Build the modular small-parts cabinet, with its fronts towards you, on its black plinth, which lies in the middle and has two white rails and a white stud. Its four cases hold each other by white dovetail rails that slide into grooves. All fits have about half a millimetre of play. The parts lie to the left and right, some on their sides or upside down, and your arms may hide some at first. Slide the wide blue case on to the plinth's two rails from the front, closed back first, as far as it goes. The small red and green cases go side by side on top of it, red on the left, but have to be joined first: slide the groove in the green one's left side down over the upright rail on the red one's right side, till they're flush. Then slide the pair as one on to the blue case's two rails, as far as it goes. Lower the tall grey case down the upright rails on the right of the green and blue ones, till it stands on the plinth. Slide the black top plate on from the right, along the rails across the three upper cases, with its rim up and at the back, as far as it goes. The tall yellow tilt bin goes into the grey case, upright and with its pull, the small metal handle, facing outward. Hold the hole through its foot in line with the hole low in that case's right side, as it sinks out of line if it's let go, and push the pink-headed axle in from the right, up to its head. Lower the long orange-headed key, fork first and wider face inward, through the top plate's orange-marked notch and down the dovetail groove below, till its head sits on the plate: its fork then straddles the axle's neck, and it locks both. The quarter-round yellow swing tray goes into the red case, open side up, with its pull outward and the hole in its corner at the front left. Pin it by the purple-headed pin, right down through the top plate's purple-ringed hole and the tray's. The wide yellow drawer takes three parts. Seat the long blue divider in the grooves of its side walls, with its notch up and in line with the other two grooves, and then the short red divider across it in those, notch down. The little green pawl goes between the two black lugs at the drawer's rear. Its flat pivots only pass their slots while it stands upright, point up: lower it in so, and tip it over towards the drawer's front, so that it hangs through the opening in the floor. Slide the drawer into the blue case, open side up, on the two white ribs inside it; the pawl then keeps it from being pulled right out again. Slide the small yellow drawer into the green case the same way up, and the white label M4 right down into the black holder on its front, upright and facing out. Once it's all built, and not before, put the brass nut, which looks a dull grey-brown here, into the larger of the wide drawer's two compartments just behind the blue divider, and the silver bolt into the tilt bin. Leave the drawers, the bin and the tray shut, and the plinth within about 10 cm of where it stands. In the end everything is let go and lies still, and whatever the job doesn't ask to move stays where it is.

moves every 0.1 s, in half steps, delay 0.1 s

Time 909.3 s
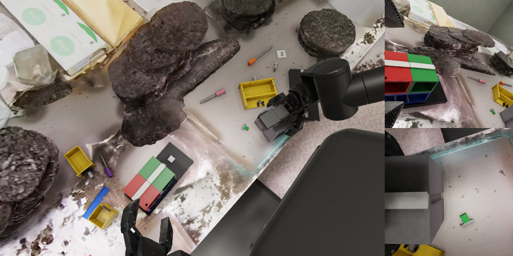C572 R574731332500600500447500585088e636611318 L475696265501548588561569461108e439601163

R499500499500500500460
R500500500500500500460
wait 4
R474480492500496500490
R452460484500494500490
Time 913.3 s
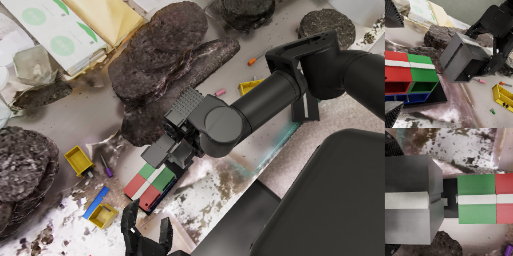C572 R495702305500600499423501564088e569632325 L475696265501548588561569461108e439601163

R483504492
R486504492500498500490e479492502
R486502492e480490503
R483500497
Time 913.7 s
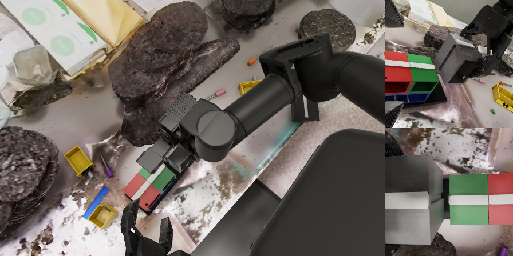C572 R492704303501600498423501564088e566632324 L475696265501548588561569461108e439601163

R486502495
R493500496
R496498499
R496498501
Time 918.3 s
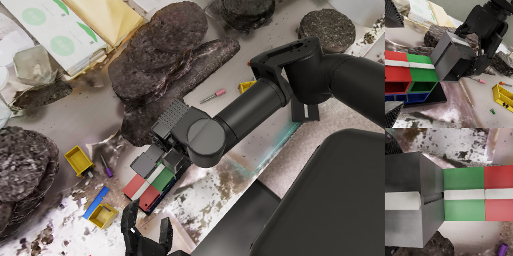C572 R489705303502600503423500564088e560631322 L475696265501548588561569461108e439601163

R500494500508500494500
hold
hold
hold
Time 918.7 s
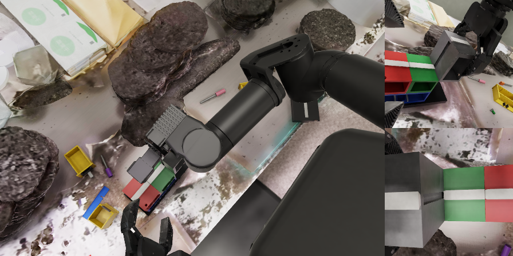C572 R489705303505600507423499564088e556629322 L475696265501548588561569461108e439601163

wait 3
R500502500
hold
R499502499
R499504499
R499504499
R500506497
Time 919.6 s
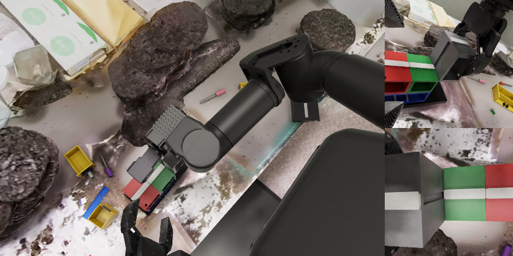C572 R489705303505600507423499564088e556629322 L475696265501548588561569461108e439601163

R500506497
R501506499e499494504
R500504500e497494506
R499502501
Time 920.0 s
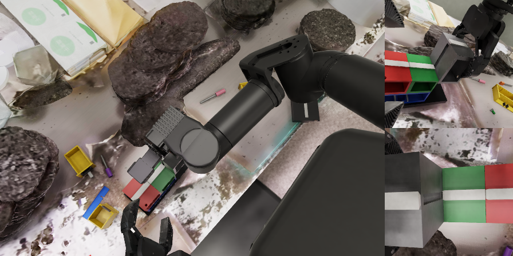C572 R489706303505600507423500564088e556629322 L475696265501548588561569461108e439601163

R500506500
R500508500
R500508500
R500504500
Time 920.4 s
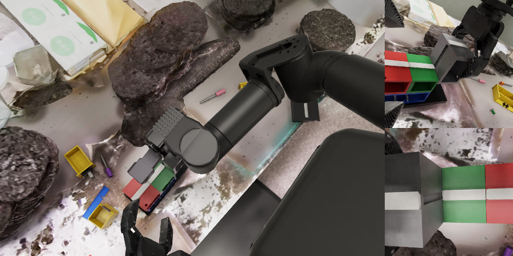C572 R489707303505600507423499564088e556630322 L475696265501548588561569461108e439601163

hold
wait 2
R500516500
R500530500
R501536501
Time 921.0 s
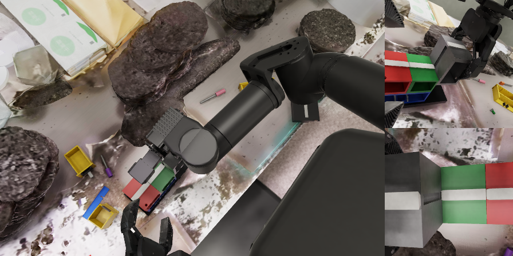C572 R489710303505600507423499564088e557631321 L475696265501548588561569461108e439601163

R500536500
R500526500
R501514499
R500506500
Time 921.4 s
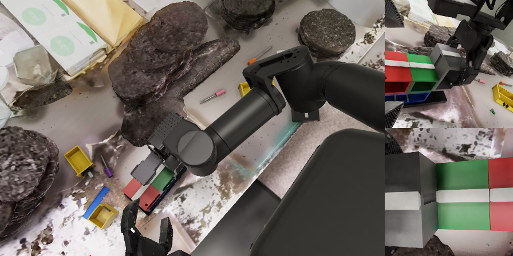C572 R489715303505600507423499564088e558634318 L475696265501548588561569461108e439601163

R500504500
R500504500
R500506500e508510491
R500506500e508512491
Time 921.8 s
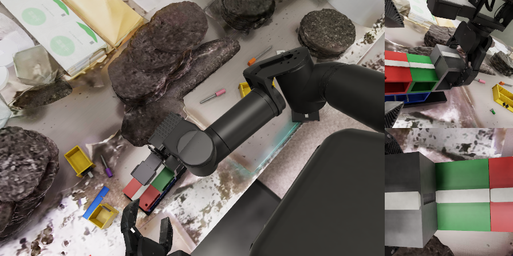C572 R489716303505600507423499564088e558635318 L475696265501548588561569461108e439601163

R501506499
R500508500
R500510500
R500524500
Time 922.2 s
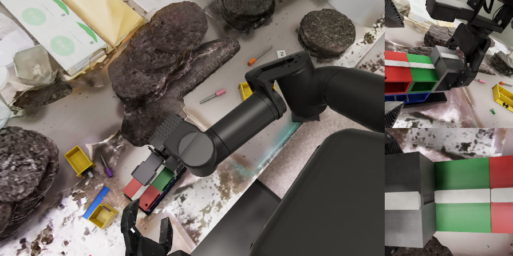C572 R489718303505600507423499564088e559636316 L475696265501548588561569461108e439601163

R500532500
R501526499
R501520499
R500518500
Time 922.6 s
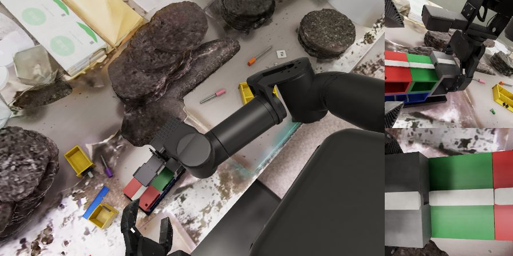C572 R489723303505600507423499564088e560638314 L475696265501548588561569461108e439601163

R500518500
R500516500e510514484
R500516500e510514484
R501516499
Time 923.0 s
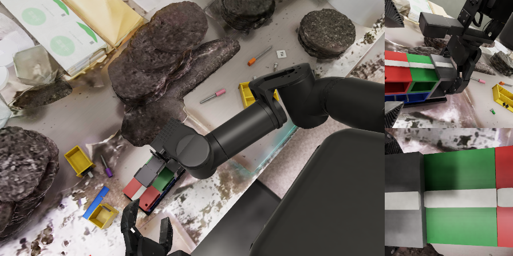C572 R489726303505600507423499564088e560640312 L475696265501548588561569461108e439601163

R501514499
R500508500
hold
hold
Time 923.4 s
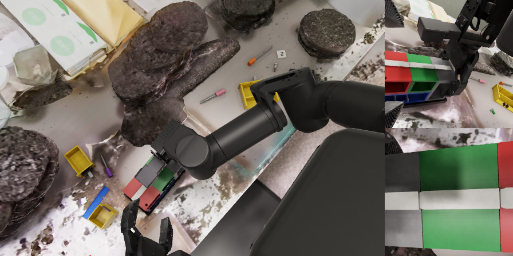C572 R489728303505600507423499564088e561641310 L475696265501548588561569461108e439601163

hold
R500502500500500500514
R500502500500500500514
R500502500500500500512
R501502499499500501505
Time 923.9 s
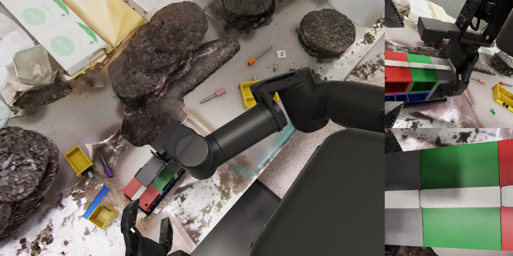C572 R489728303505600507423499564101e561641310 L475696265501548588561569461108e439601163

hold
hold
hold
hold
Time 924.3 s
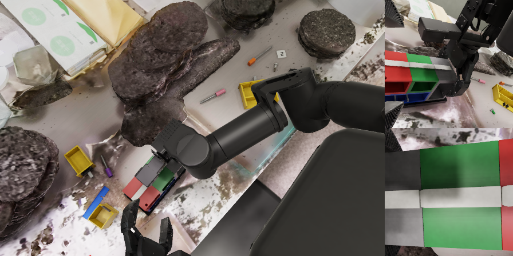C572 R489728303504600507423499564102e561641311 L475696265501548588561569461108e439601163

R500490497
R500480497
R497452497
R496432499
R490420499
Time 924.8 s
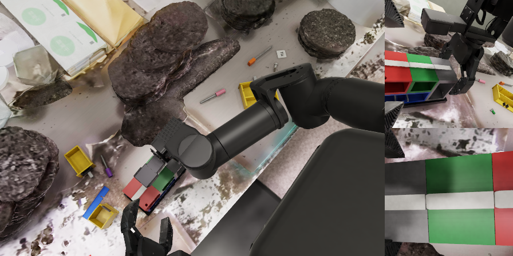C572 R489720302505600506423500564102e560639313 L475696265501548588561569461108e439601163

R492420500
R493452502
R493484504
hold
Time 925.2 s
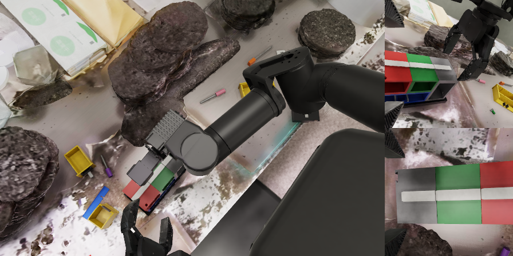C572 R488710302504600506423499564102e559634319 L475696265501548588561569461108e439601163

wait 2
R529506514501496499500 L501496501506506506494
R556510526499492499500 L503492500510512513494
R571516530499490499500 L501494499510514515495
R544510518499494499500 L501498499506510508500
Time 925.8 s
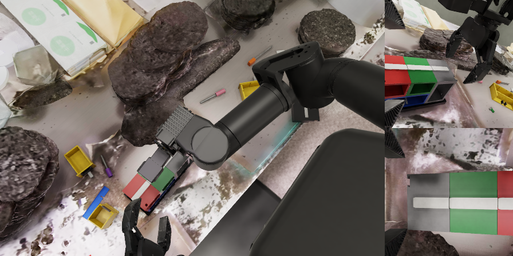C572 R496711306504600507420499560102e566634322 L475695265504543590553576462102e439601163

R543510513497494500500 L500496500507510507500
R551510522499490501500 L503492500510514513500
R571516530499490499500 L501494499512514517500
R546508516 L501496499507508510500
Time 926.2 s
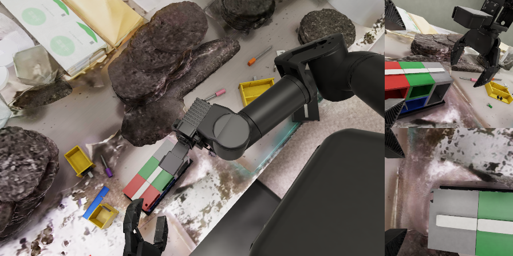C572 R506713311504600506416500555102e578633326 L475693265509537593542583463102e439601163

R543508516499496501500 L501498499507508507500
R553510520499490501500 L503492500511514511500
R571514530499490499500e574470521 L500494500512514517500
R544508518 L500496500507508510500
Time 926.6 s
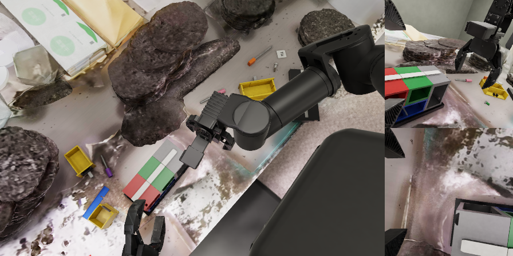C572 R517716315503600505413500550102e590630329 L475692265514531594532588466102e439601164

R543506519500494500500 L503496500507508507500
R554512519497490500500 L503492500510512513500
R570514531499490499500 L503492500513514515500
R544508521 L500496500507508510500
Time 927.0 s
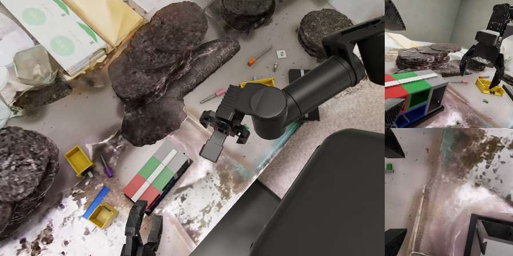C572 R527718320502600505410500544102e601624331 L476690265519525595523593471102e438601165

R544508518499496499500 L500498500507508510500
R553510520497492500500 L503492500512512514500
R571512533500490500500 L501494501513514515500
R544506521500494500500 L500496500509508508500
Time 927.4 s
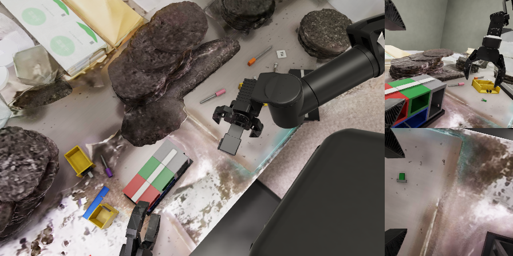C572 R537720324501600504408500539102e610618332 L476688265524520595512596476102e438602166

R546508519499494499500 L500496500509508508500e503506497
R551510522499490501500 L504492499513510513500e503508497
R573514534500492497500 L500492500514510514500
R547510520 L500496500507508510500
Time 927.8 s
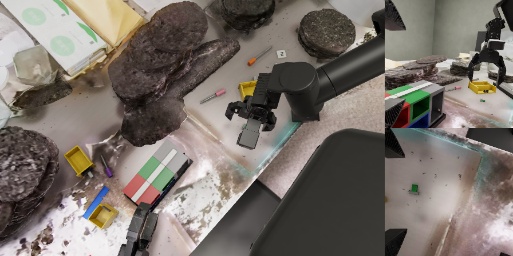C572 R547722328501600503406500534102e618610333 L477687265529514595503599484102e438603167

R546508522500494500500 L500496503509508511500
R553510523499490501500 L501492501514510514500
R576514537500490497500 L503494500514512514500
R547510520 L501498499509506508500
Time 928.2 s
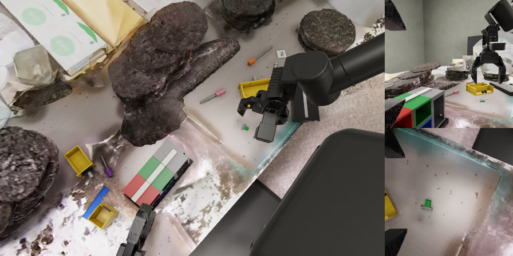C572 R557723334500600503404499527102e623603333 L477685265535509593493600493102e438603169

R551512519500496497505 L500496500509506508500
R557514519497492500505 L504492499513510513500
R577516530499490499500 L503492500516512515500
R550510520500494497500 L501496501509506508500
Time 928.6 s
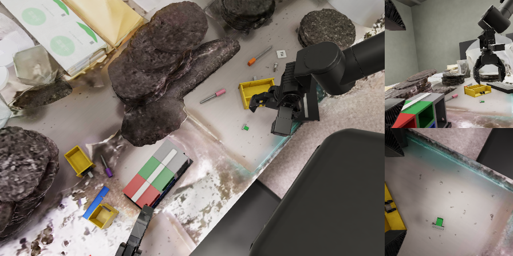C572 R567726338499600502402499522106e627598332 L477684265540504591485599502102e438604170

R550510520500494497500 L501496501509506508500
R557512522497490500500 L504492501514510514500
R577514533500492497500 L501492501516510515500
R550510520 L501494501511506508500
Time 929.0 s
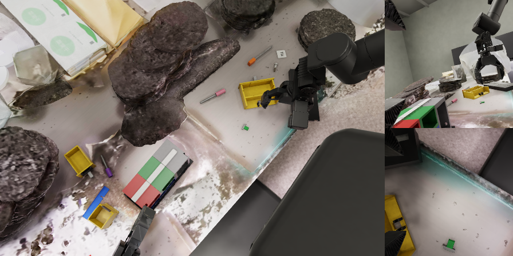C572 R577728343500600501401499516106e629594332 L478682265545500589477597512102e437605172

R548510516499494499500 L501494501511506508500
R557512522497490500500 L504492501516510512500
R573514531500492497500 L501492501516510512500
R548510519500494497500 L501496501509506508500
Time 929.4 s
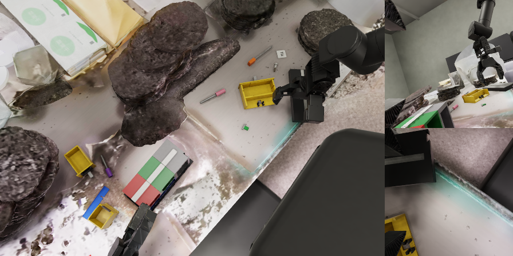C572 R587730348499600501401499511106e630591331 L478681265551495586471593523102e437607174

R540508511500494497500 L501496501507504507500
R536508512 L503496500510504507500
R540508514499496499500 L503496500510504507500
R531506511 L503498500506504506500
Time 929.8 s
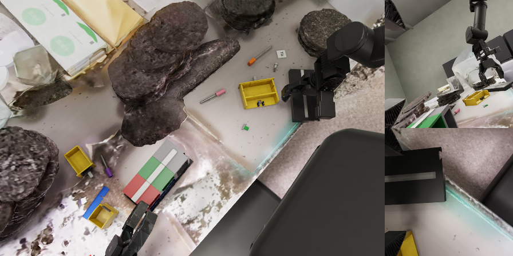C572 R594731350500600500400500507106e631591331 L478680264553493584467590529102e437608175

R526506508499496499500 L501496501504504504500
R521504504 L500496503504504504500
R518504504 L500496503506502503500
R516504504 L500496503506502503500
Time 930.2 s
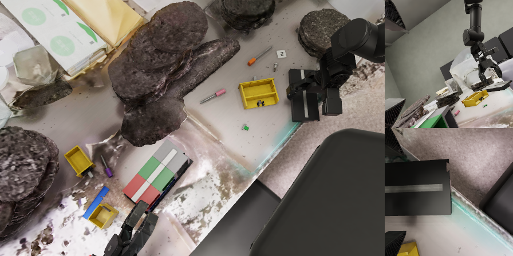C572 R598732352500600500400500505106e631591331 L478679264555492583465588532102e437608176

R518504504500498500500 L503498500503502503500
R517504503 L501498501504502504500
R513504498
R507502498
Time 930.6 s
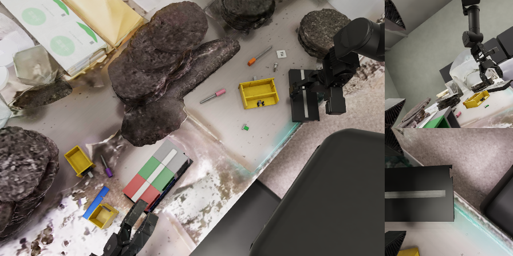C572 R600732353500600500400500505106e631591331 L478679264556491582463587534102e438608176

R504502499
R504502499
R503502497
R501502496
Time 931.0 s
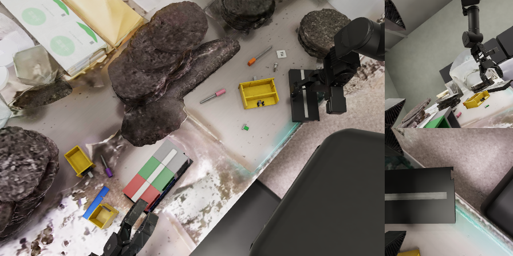C572 R600733353500600500400500505106e631591331 L478679265556491582464586535102e438608176

R501502496
R501502496
R501502496
hold
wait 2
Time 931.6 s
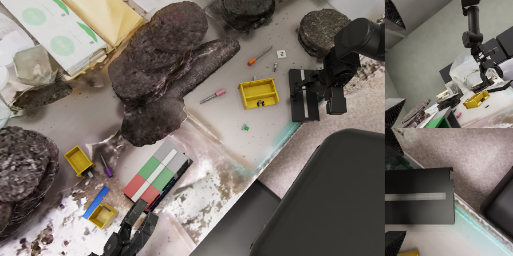C572 R601733353500600500400500505106e631592331 L478679265556491582464586535102e438608176

hold
R500508500500498500500
R499516499
R500516497
R500514497
R501512501
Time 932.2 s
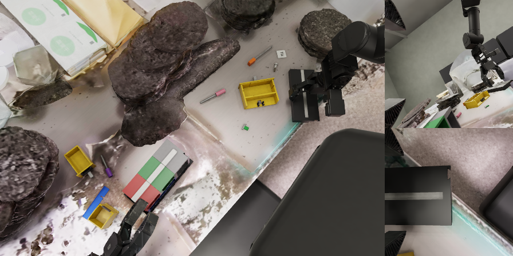C572 R600736352500600500400500504106e630594331 L478679265556491582464586535102e438608176

R501512501
R503514503
R501510501
R501504501500500500460
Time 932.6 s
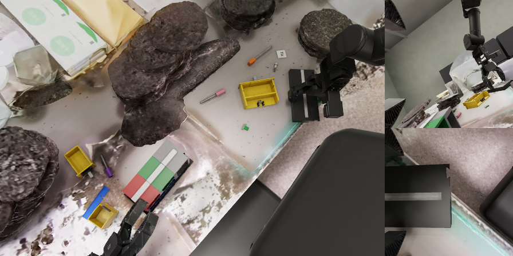C572 R600738352500600500400500504106e629595331 L478679265556491582464586535102e438608176

R503500503500500500460
R503500503500500500460
R501500501500500500460
R501500501501500499460
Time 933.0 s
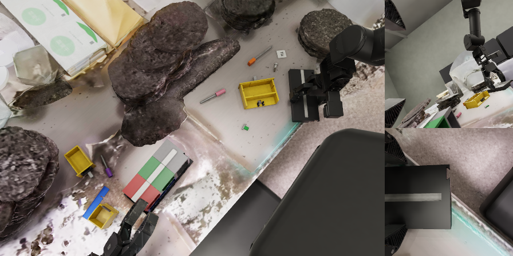C572 R600738352500600500400500503088e629596331 L478679265556491582464586535102e438608176

R501500501501500499460
hold
hold
hold
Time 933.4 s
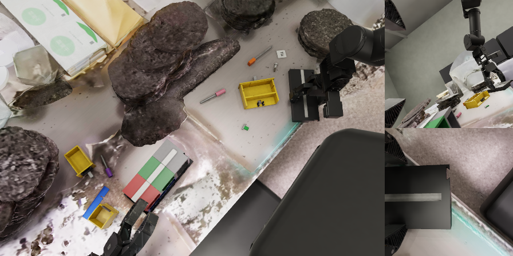C572 R600738352500600500400500503088e630594331 L478679265556491582464586535102e437609177

hold
R493472496497504503490 L517496525
R486442492496506504490 L535494548
R486442500497506503490 L536490546
R475440500496508507490 L530492541
R469434492494510509490 L530494543
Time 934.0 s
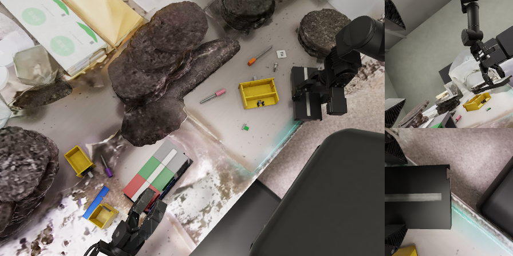C572 R598728349497600496400498509088e632587330 L484679273556491582463586535102e437610181

R470428496494510509490 L536492546
R477452500497506506490 L523494531
R477452500497508506490 L509496511
R472438492493510507490
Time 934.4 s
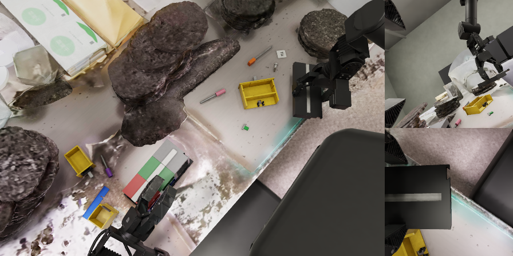C572 R594717347493599492401494516088e634579329 L489677279557491582463586535102e437612185

R469428495493510507490
R477452500497506506490
R477450498497506506490
R472438492496510507490
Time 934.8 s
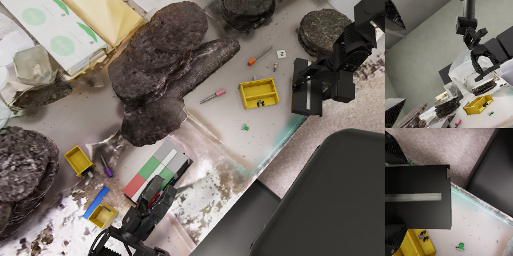C572 R590706345489599488403492523088e636571326 L489677280557491582464586535102e437612185

R469428495494512509490
R479452499497508506490
R479452499497506506490
R472438492494510509490
